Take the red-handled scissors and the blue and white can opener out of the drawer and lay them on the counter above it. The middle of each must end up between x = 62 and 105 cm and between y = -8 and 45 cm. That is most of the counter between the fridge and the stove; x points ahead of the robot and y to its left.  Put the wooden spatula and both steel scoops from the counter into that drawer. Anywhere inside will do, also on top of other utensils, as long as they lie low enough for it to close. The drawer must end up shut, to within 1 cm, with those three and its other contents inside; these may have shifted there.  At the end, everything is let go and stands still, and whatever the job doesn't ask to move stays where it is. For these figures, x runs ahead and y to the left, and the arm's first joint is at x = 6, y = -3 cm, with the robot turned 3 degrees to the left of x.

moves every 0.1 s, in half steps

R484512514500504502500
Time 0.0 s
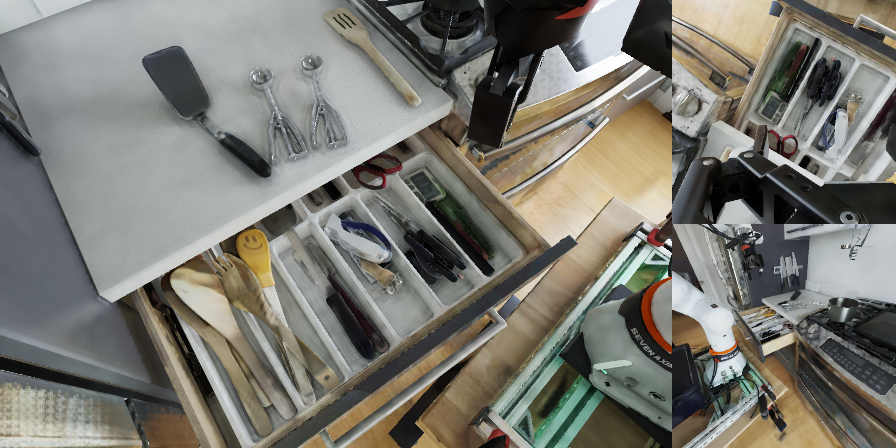C563 R541580322522597513453522414087e633518263

R468524528500508504500
R438546552498514506491
R414564574498520508491
R398578588496526508487
R388582594496528508494
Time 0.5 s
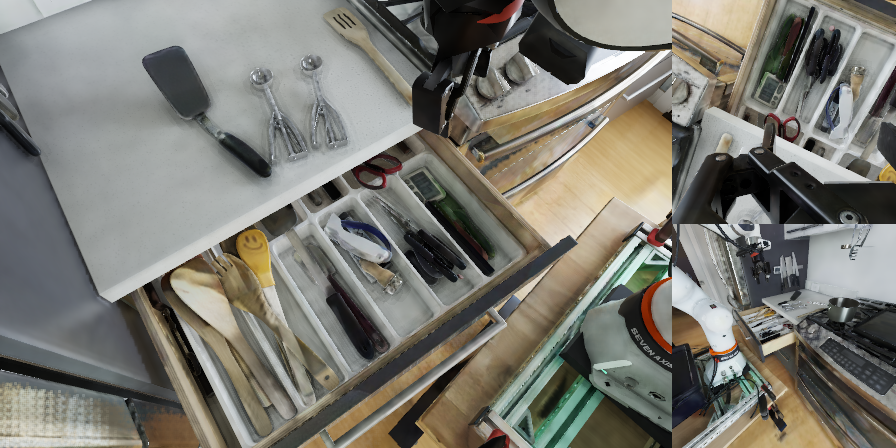C563 R530589331518598510445519419075e624515270

R382578596496528508489
R378576596496528510494
R378572596496528510489
R378572596498526510494
R380572598498526508489
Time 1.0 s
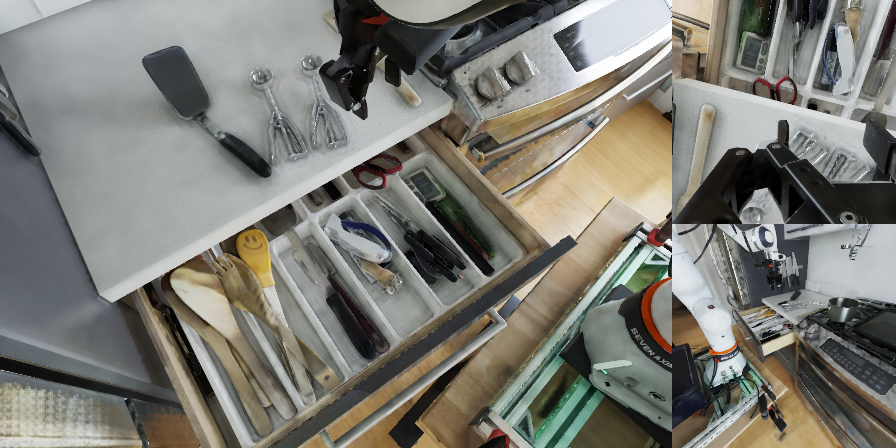C563 R510605348512599505431512429059e605514287

R378574598498526508494
R378574598498528510489
R376576598496528510494
R378576598496528510489
R378576600496528510494
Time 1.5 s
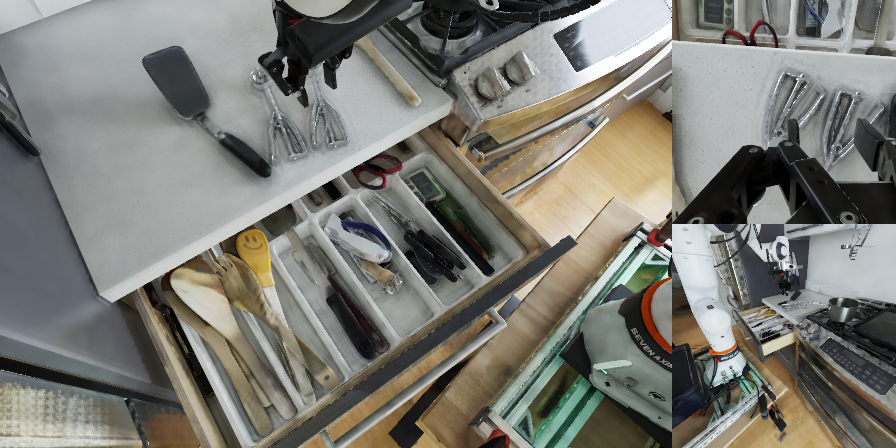C563 R490619364506600502420506440044e588520307

R386570594498526510491
R396564590498524508500
R412554576500520506493
R424544564500516506500
R440530546502512504500
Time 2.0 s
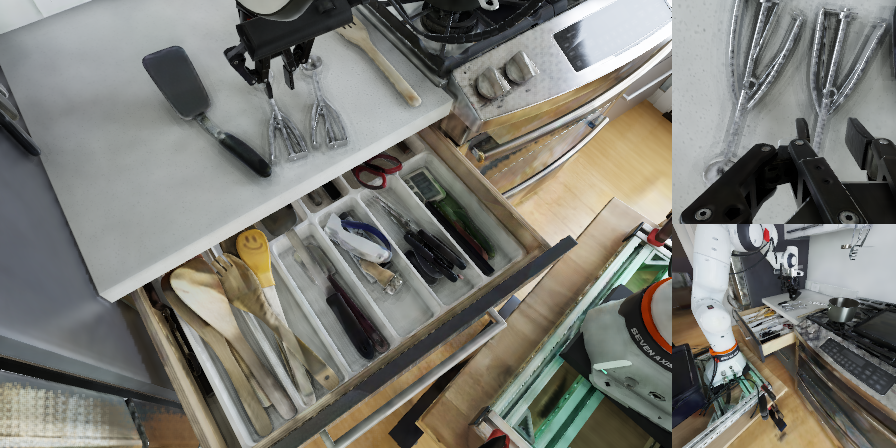C563 R475630377501600499413500450034e576531321

R454518534502510502500
R470508524502508500500
R480504518504506500500
R490500514
R494500510
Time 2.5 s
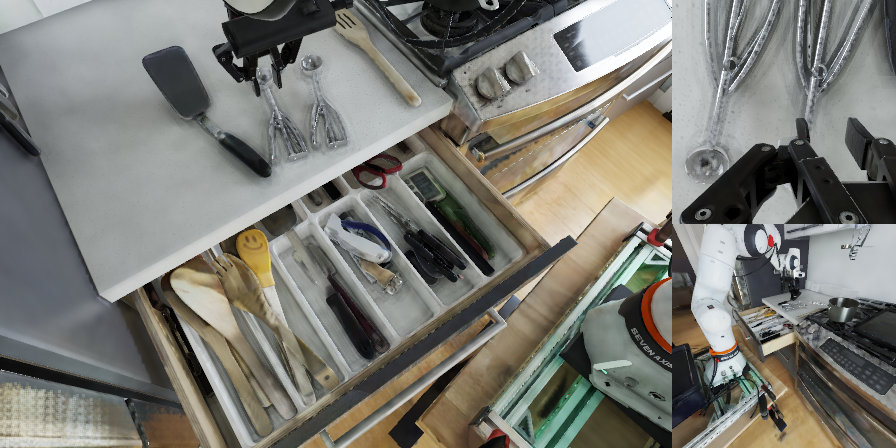C563 R470632380499600499412498453034e572535324

R496500508
R498500508
R498502508
R500502508
R500502506
hold
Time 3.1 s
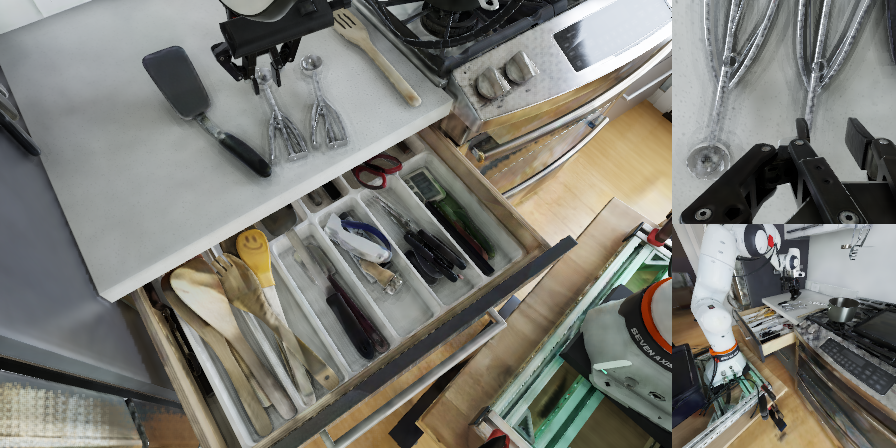C563 R470632381499600500411500454034e572536323

hold
hold
hold
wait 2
R504504500498504498500
R506510502498508500500
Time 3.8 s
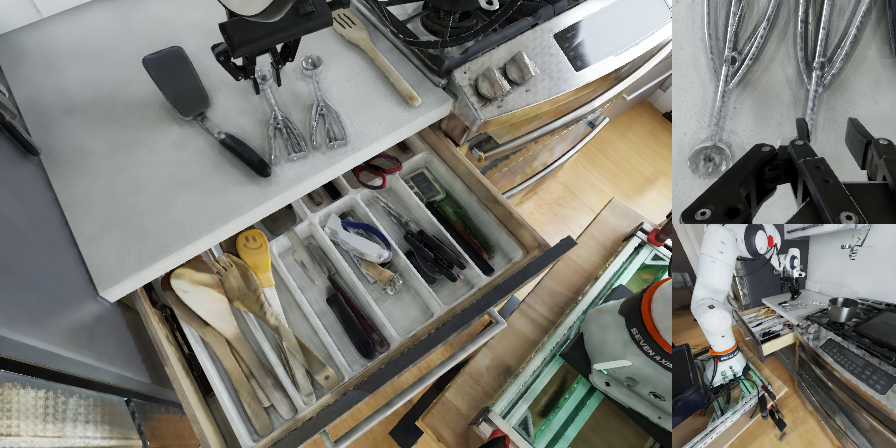C563 R470633381500600500411500455034e571536323

R506512502498508500500
R506516504500510500500
R506516502500512502500
R506516502500510502500
R504518500500512502500
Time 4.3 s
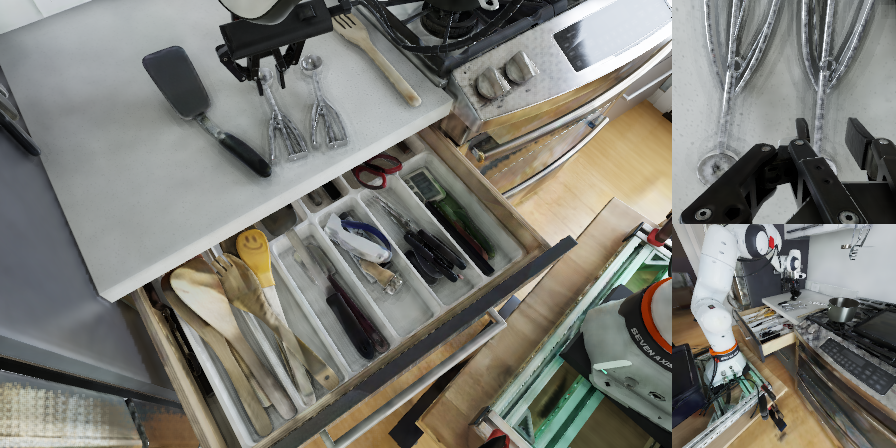C563 R472635382501600500408501461034e571537324

R504520500500512502500
R504518498500510504500
R502520498500508504500
R502522498500506504500
R502520498
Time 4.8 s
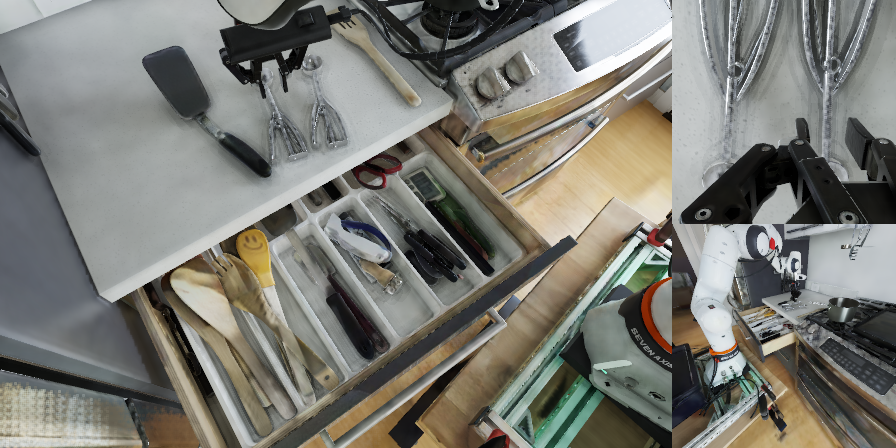C563 R472637383502600499406502466034e570538325

R500522496
R500522496
R500522494
R500522494
R500524494
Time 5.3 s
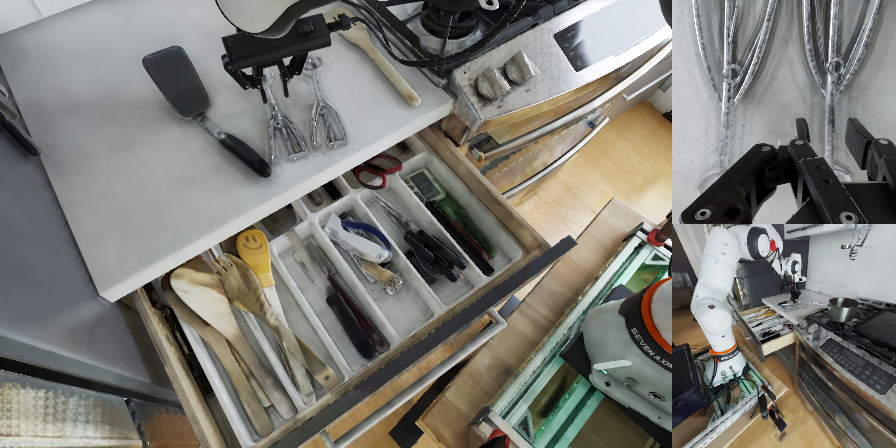C563 R472640383502600499406502466034e570539325

R500522496
R502522496
R502524496
R502522496
R502522496
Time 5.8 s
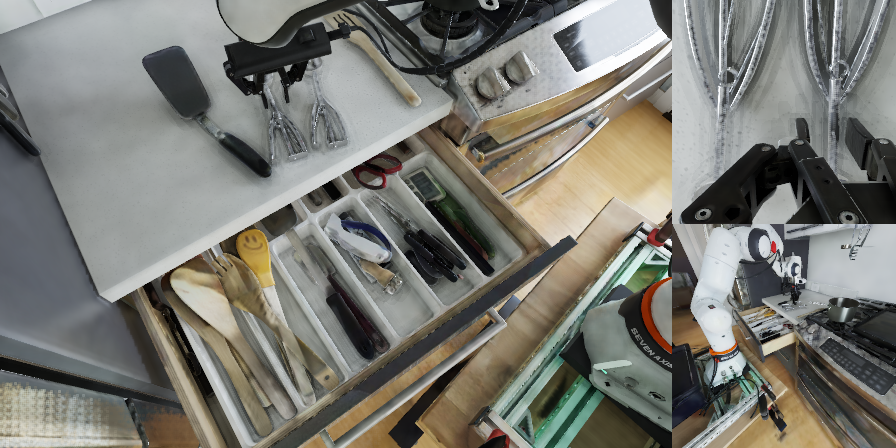C563 R472644383502600499406502466034e569539326

R500522496
R500520496
R500522496
R502524496
R502522498
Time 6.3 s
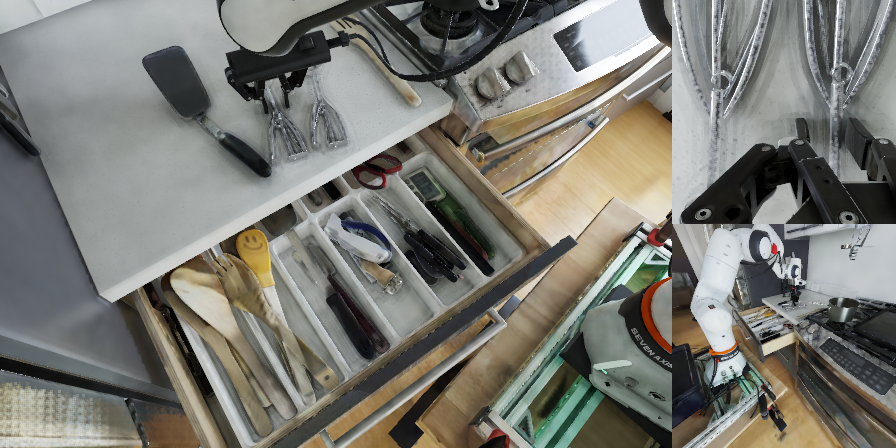C563 R472647383502600499406501466034e569540326

R502522498
R500500500500500500500
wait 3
R500498500
R500494500
R500494500500500500465
R500496498500500500465
R502498498500500500468
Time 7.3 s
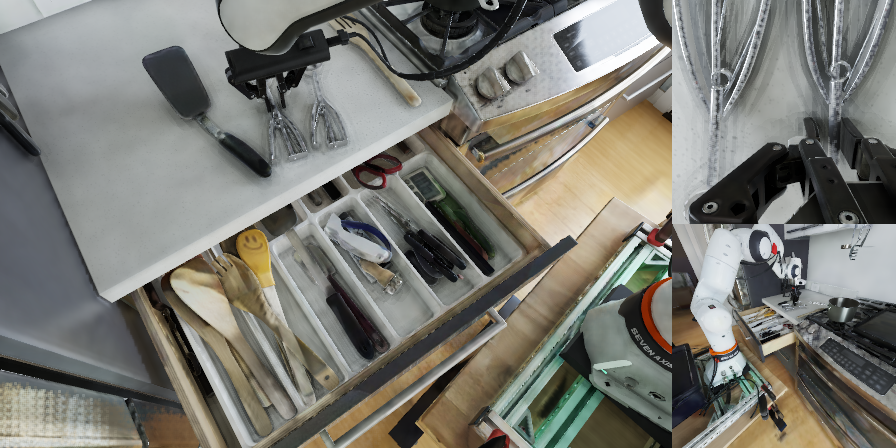C563 R472646383502600499406501466017e569540326

R502498498500500500477
R502498498500500500487
R502498498500500500491
R502498498500500500491
R502498498500500500491
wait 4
R502480500
R502460500
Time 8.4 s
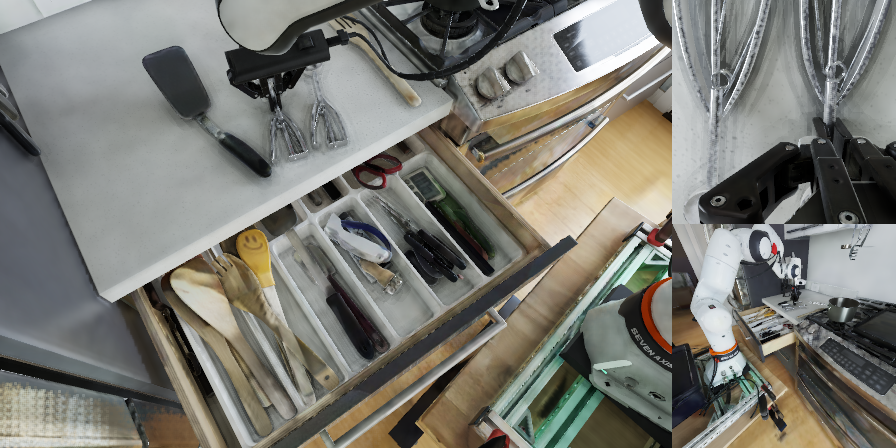C563 R472646383502600499406502466009e569540326

R502438500500500502491
R502422498
R500424496502500504491
R500432494
R500452492
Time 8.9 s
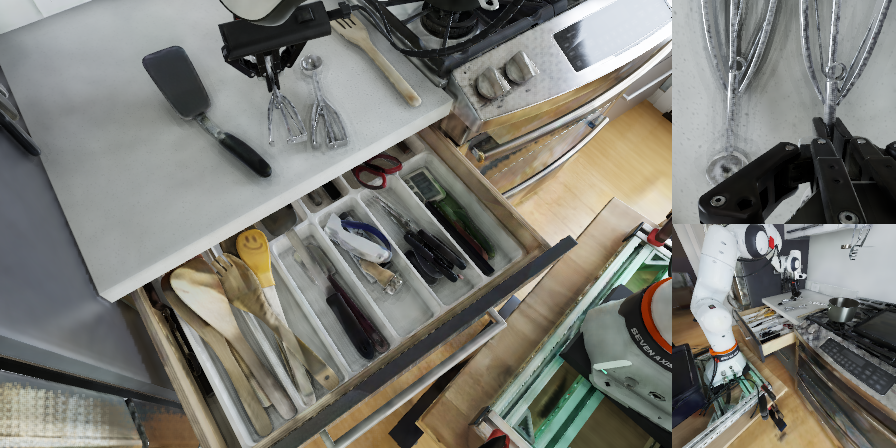C563 R472634384502600501406502467009e571537324

R500466492
R498482492
R496490492
R496494492
R496494492
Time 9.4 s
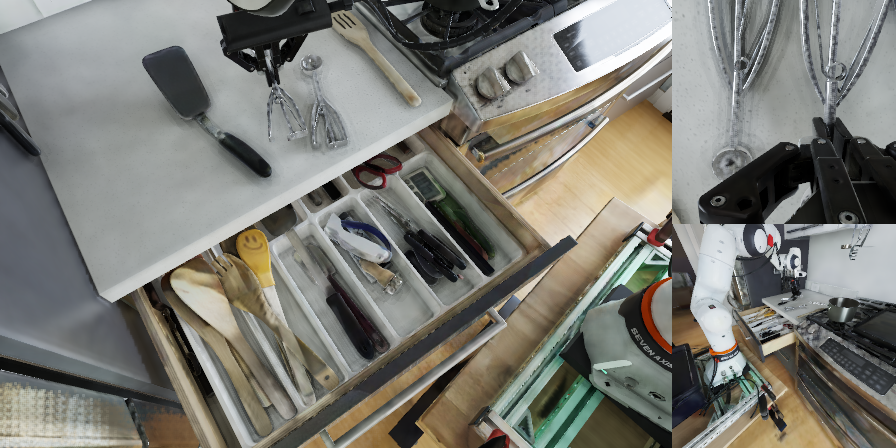C563 R472632383501600501406502467009e572536323

R496494494
R498494496
R498494498
hold
hold
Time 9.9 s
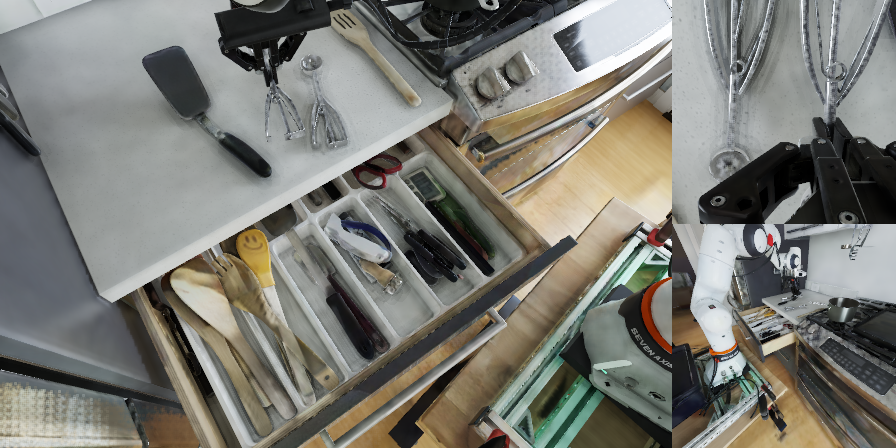C563 R472631383501600500406501467009e572535323

hold
hold
hold
hold
hold
hold
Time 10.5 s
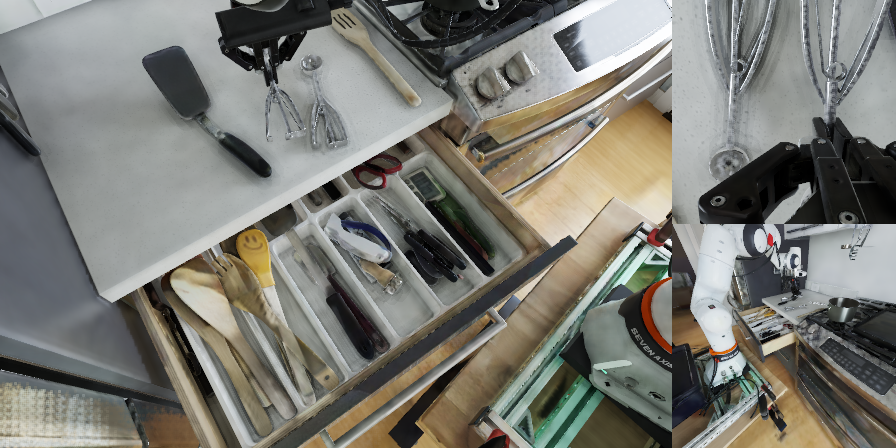C563 R472631383501600500406501466009e572535323

hold
hold
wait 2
R506504478500498500491
R514504456500496500491
R528504416500492500491
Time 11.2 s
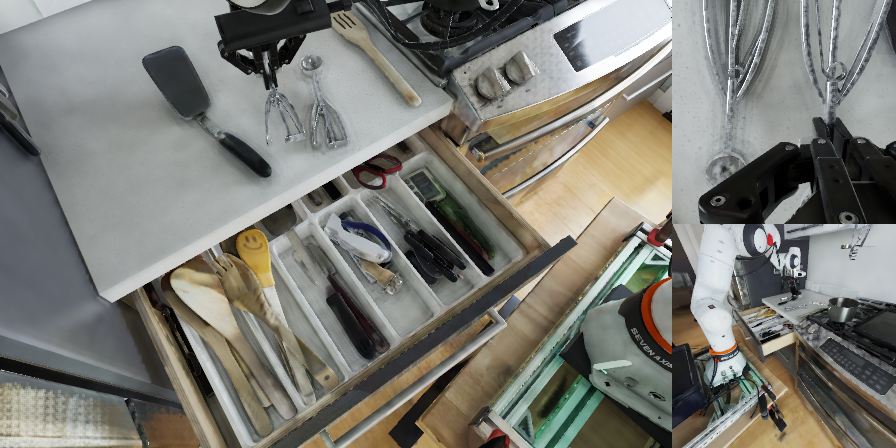C563 R472631380501600499406500465009e573534322

R540504384502488502491
R550500364504488502491
R558500354504486502491
R564500352506488502491
R564500354506488504491
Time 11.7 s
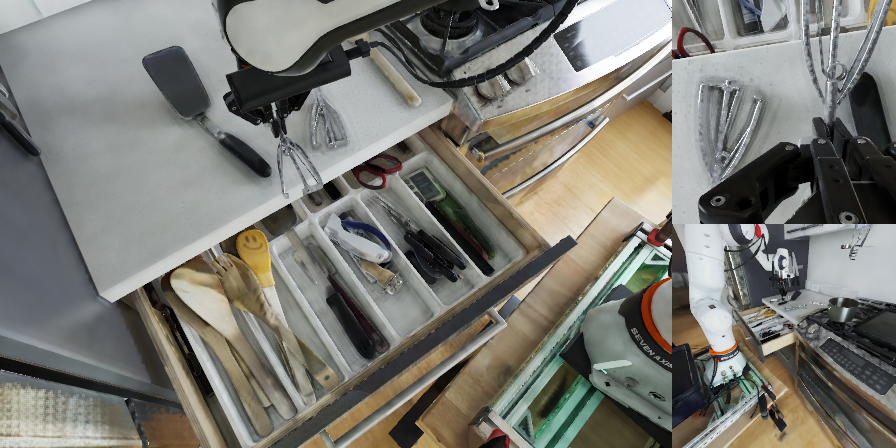C563 R477632354502600497410500456009e580525312

R564502356506490504491
R564502358508490504491
R562504362508490506491
R560504362508490506491
R552522376508492506491
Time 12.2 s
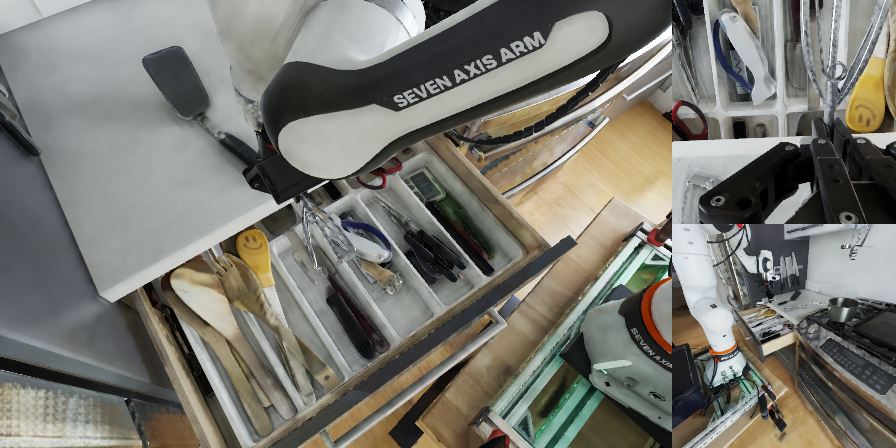C563 R486634327503600497415501447009e588518299

R546538392508492506491
R530576426508496508491
R518606454508500508491
R504622488508504508491
R492630508506504506491
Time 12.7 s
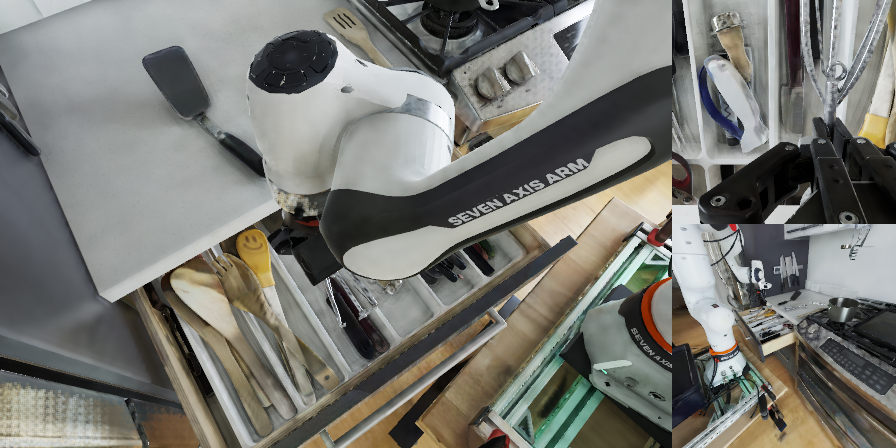C563 R492649314501600500417501444009e589518296

R482620514504504506491
R476610516504502506491
R476588514504502506491
R476570508504502506491
R476554504504502506491
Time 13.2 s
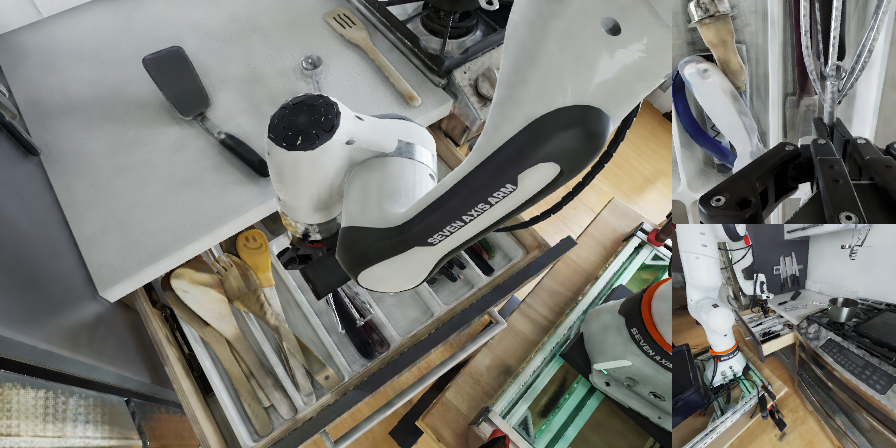C563 R492667316501600501417501444009e579523304

R474546504504502506491
R476538502504502506491
R476534502504502506491
R478524502504502504491
R478514502504502504491
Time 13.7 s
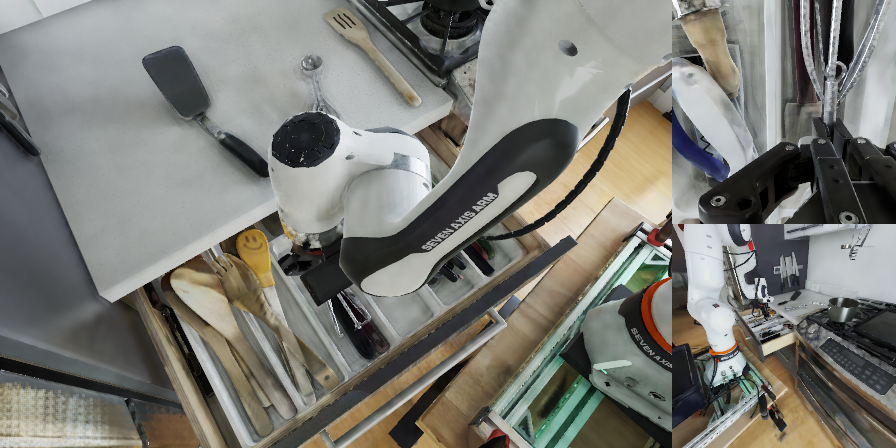C563 R492673317500600500417501444009e575526307

R478506502506502504491
R480504502506502506491
R482504502506502506491
R482504502504502504491
R486504500
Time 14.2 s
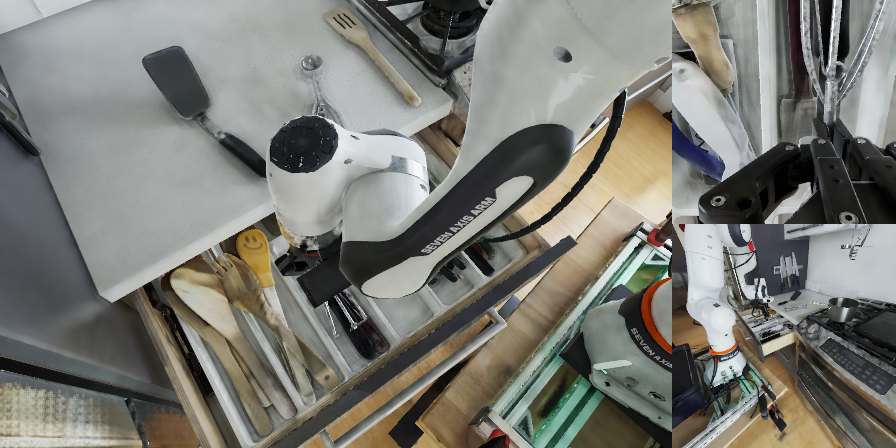C563 R490673317499600502417501445009e574527307

R490504500
R494502500
hold
hold
hold
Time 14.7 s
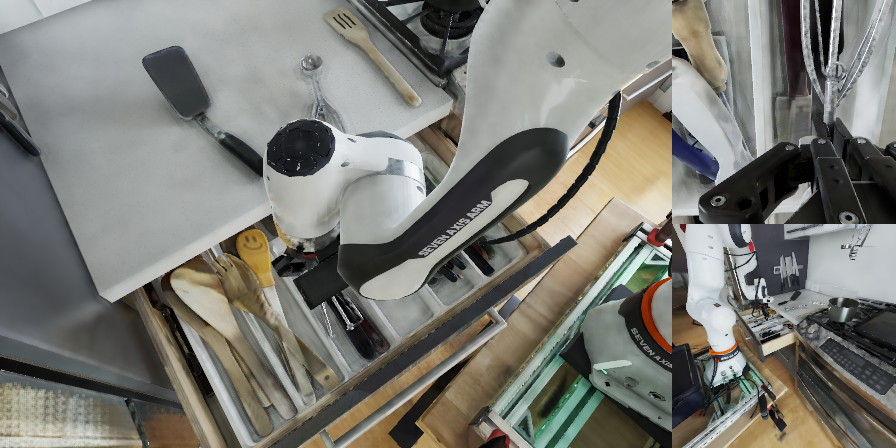C563 R489674317499600503416500445009e573527307

R500500500500500500517
R500500500500500500517
R500500500500500500517
R502500500500500500509
hold
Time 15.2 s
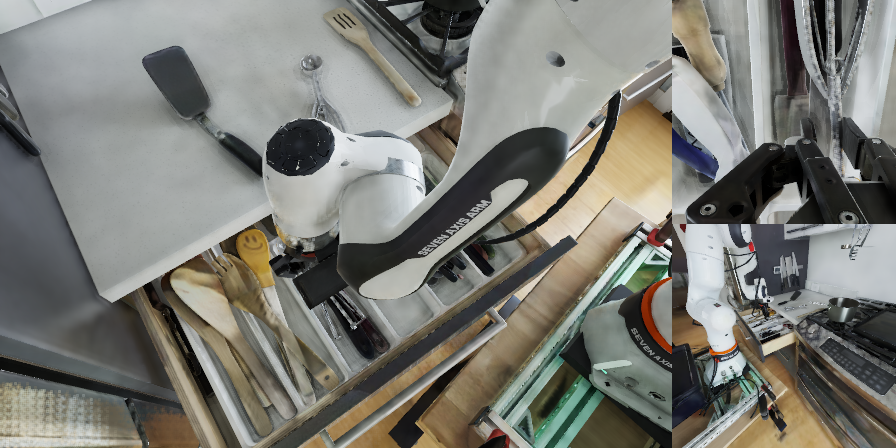C563 R489673317498600503416500445026e574527306

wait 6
R504476498
R504450498
R504420498
R508394496
R524398504498492498500
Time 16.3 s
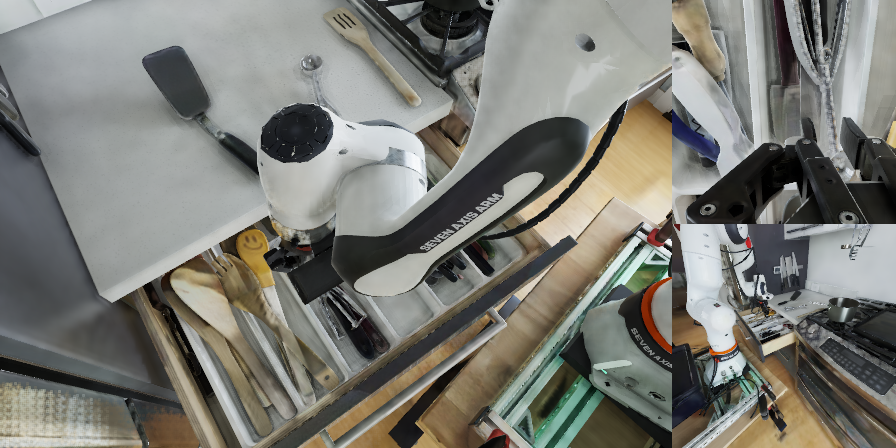C563 R487665317497600503416499446026e577524304

R538414512498484496500
R562446524498470496506
R580472532496458494506
R590490536496454494509
R592494538496452494500
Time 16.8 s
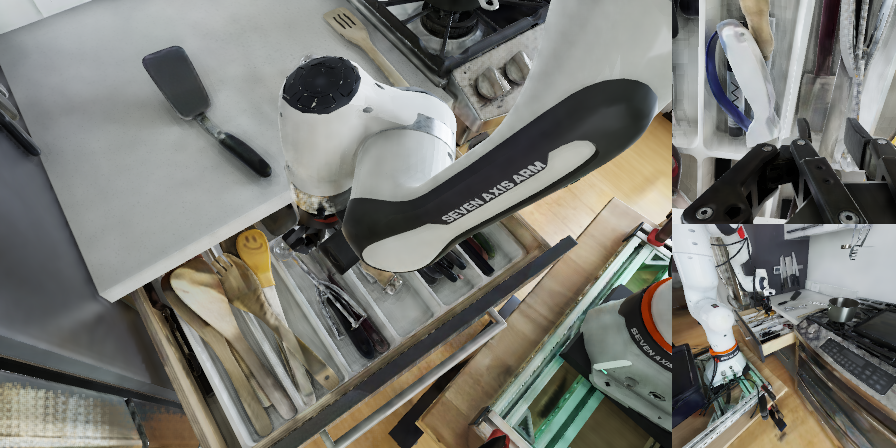C563 R496658323499600502428501431034e586519300

R582494532496456496507
R572492528496458498500
R558490520496466500505
R548490516498472502500
R534488510498480502500
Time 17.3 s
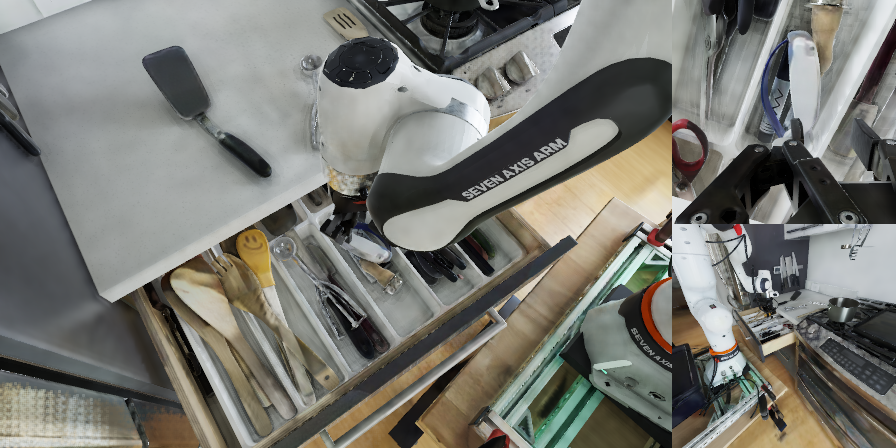C563 R506659329501600500444501417041e590518299

R526488506498486502500
R518488502498490502500
R512488500500494502500
R510490500
R510490500
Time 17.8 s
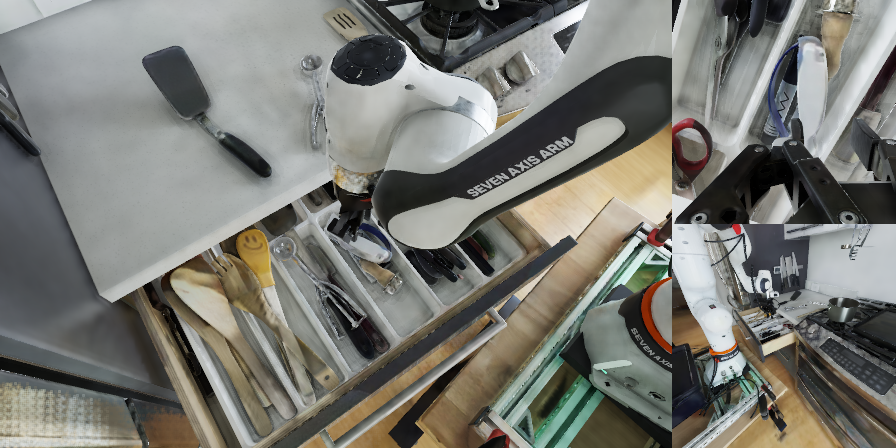C563 R508659329501600500448501415041e591517299

R510490500
R508490500
R506492500
R502494498
hold
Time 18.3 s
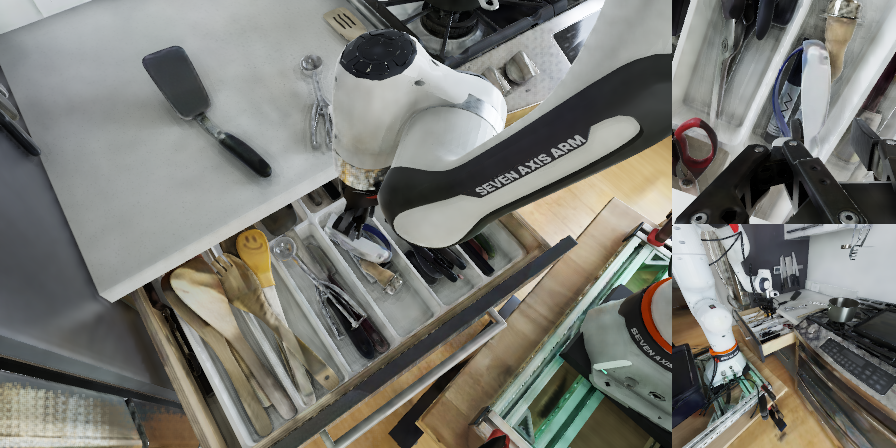C563 R509658330500600500449501414041e593516297

hold
hold
hold
hold
hold
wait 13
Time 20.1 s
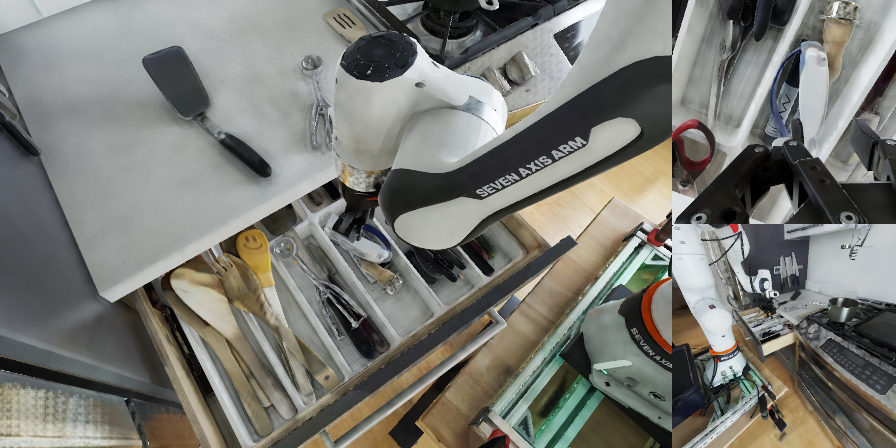C563 R509658329500600500449500414041e592517298

hold
R500522500500498500500
R502544498
R504564496
R506578498
R508580500
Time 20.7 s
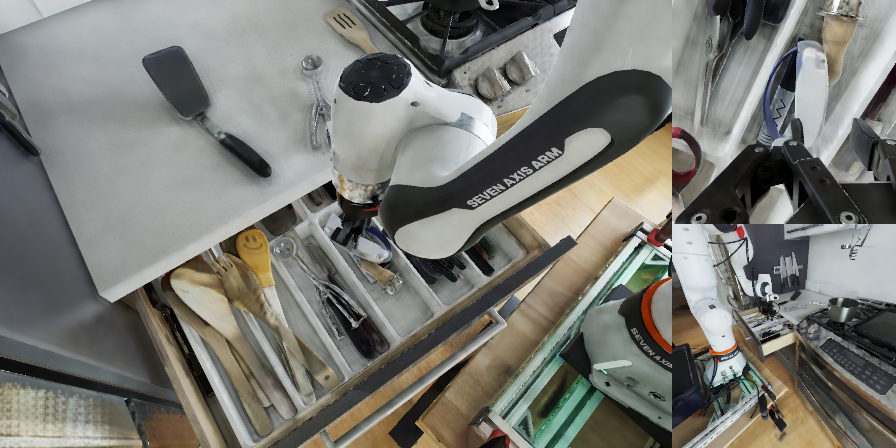C563 R508666328500600499450499414041e588519302

R510578504
R508564504
R506550504
R504536504
R500526504
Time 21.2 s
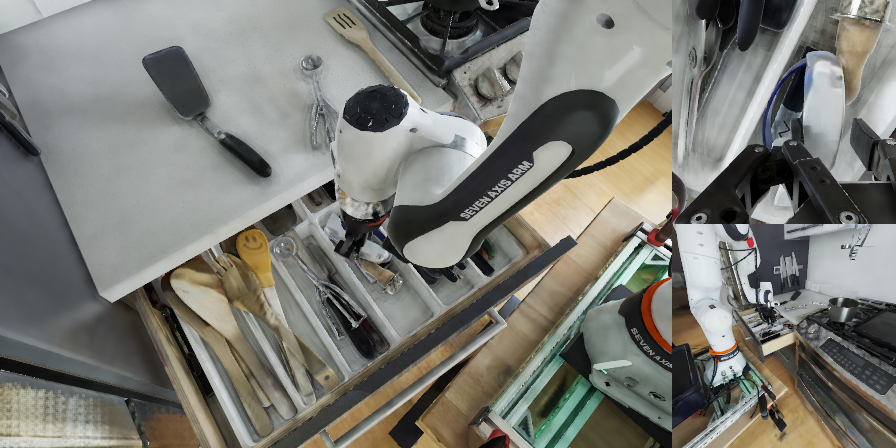C563 R510676328500600498449499414041e582523309

R498522504
R498520504
R500514502
R500510502
R502504504
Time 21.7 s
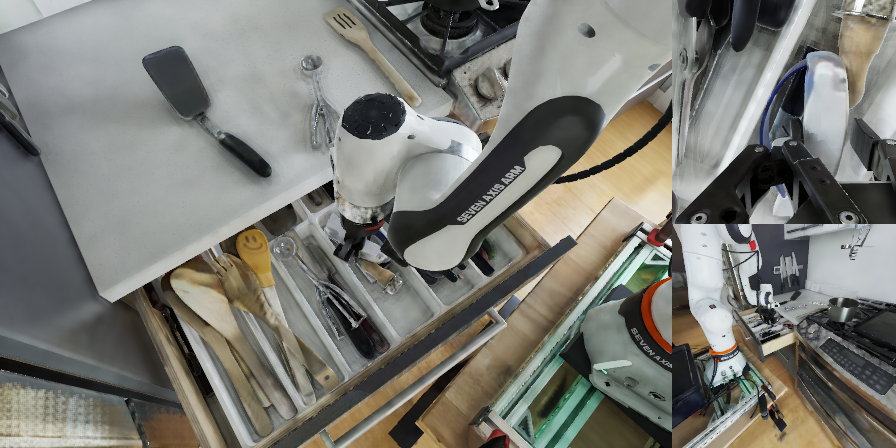C563 R509679328500600498449498414041e580525310

R502502504
R502502504504498500460
R502502504504498500460
R502502504502500500461
R502500500502500498469
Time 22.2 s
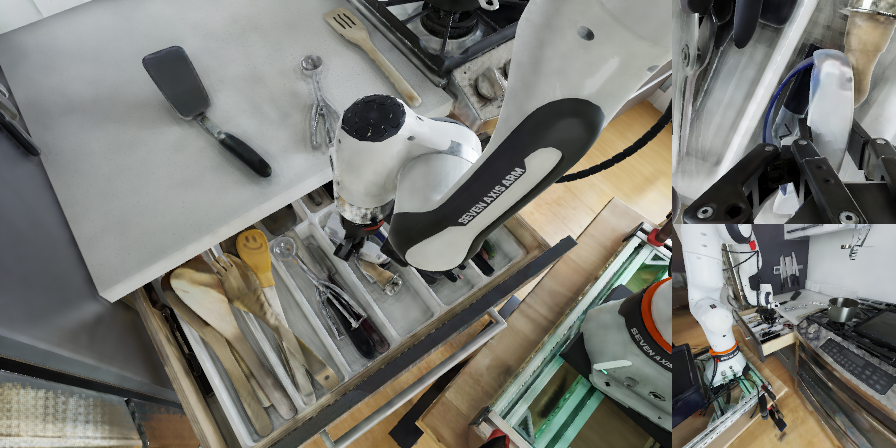C563 R509679328500600500450499414031e580525310

R504500500500500500469
R504500500500500500469
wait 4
R506478496
R508454492
R510426490
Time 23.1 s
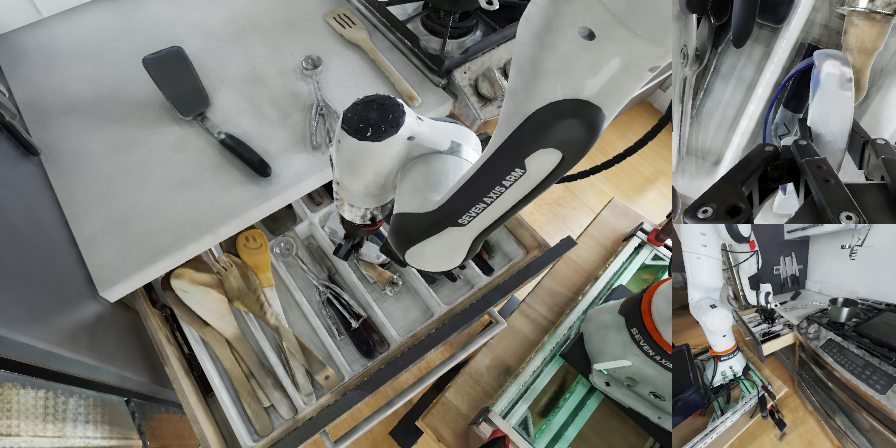C563 R509678328499600499449499414031e580524309

R514400488
R516394488
R520400488
R522422490
R526444492
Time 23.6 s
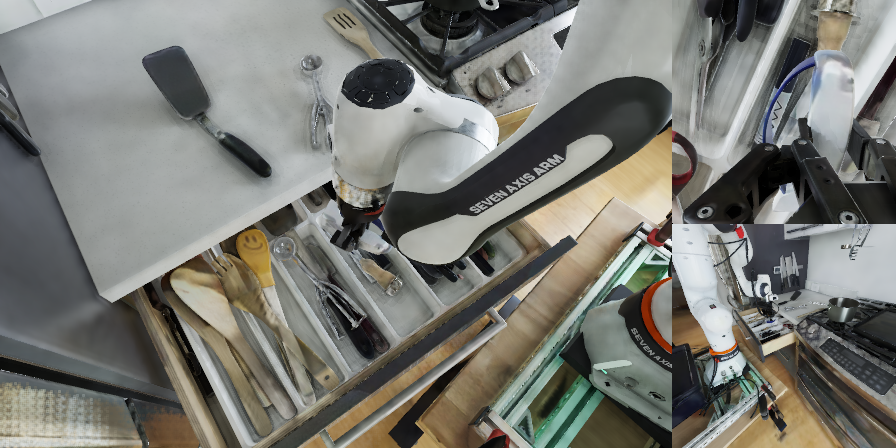C563 R508664327498600500448499414031e589518301

R524466494
R522480496
R518486496
R516488496
R514488496
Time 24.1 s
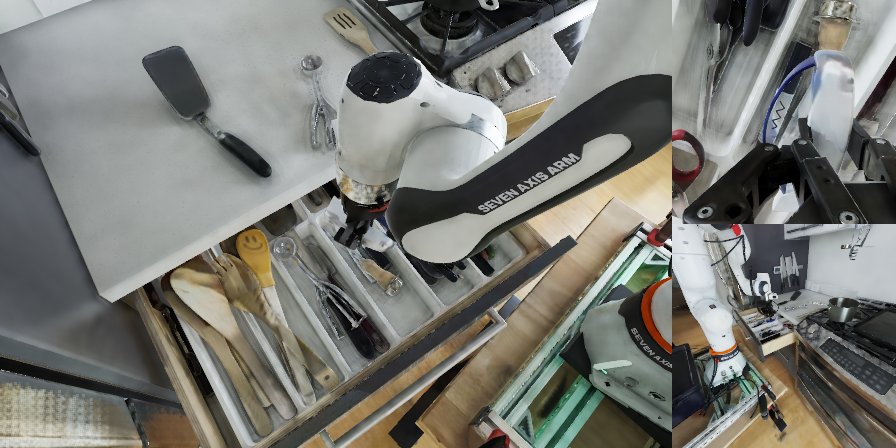C563 R509662327499600500449500414031e591517298

R514486494
R512486496
R508488498
R504492498
hold
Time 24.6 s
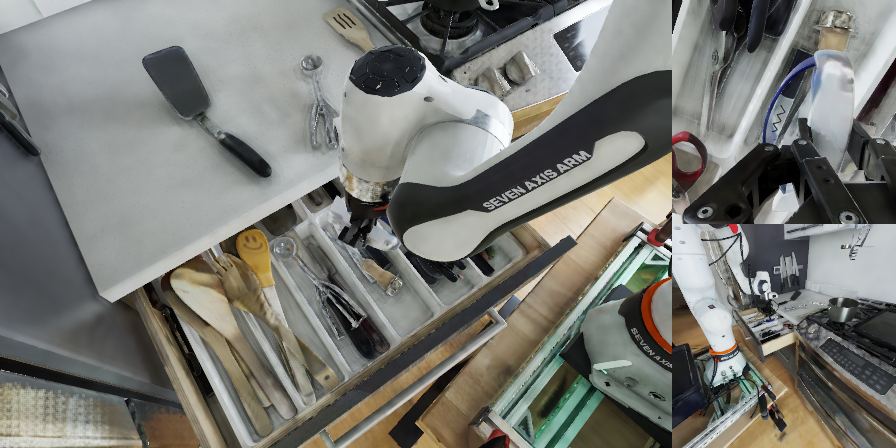C563 R511660326500600500450500413031e593516297

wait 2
R498504502
R498504502
R498504500
R498504500
R498504500
R498504500
R498502500
R498502500
R496502500
R496502500
R496502500
R496502500
R496502500
R496500502
R496500502
R496500502
R496474502
R496450502
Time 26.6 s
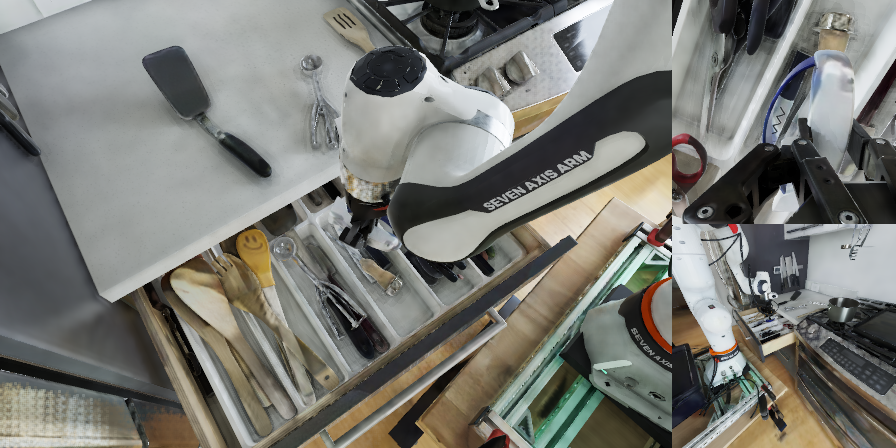C563 R511660326500600499450499414031e594516296

R498406502
R504368500
R502344504
R502338508
R480368532506502500490
